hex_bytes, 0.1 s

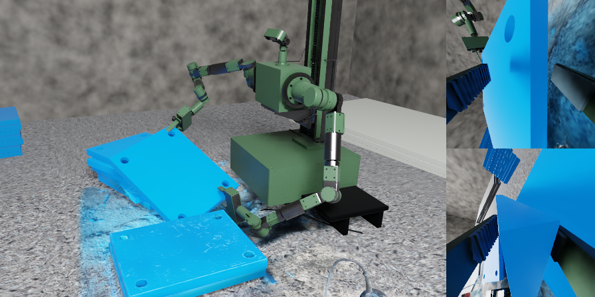R -289 641 2019, -66 48 -58, -5 74 67, 53. L -2 869 1708, -47 4 88, 20 98 6, 83. Camera 965, 0 34 94, 100 0 0

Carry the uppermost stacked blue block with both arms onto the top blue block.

7FE803802800800800DE17FD7FE8328057F8803091
